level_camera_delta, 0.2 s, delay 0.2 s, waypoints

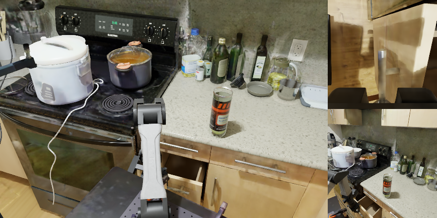R 7 925 734, 9 97 24, 31 -25 92, 9. Camera 1189, 0 58 82, 100 0 0

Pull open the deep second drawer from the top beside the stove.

R484500454484502506491
